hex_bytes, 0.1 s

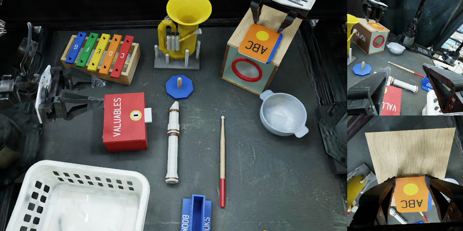R 239 591 560, 2 100 7, 86 2 -52, 52. L -155 534 325, 99 7 12, 14 -41 -90, 60. Camera 770, 0 89 45, 100 1 0

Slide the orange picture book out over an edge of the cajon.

7F18017F4800800800228800800800800800800000
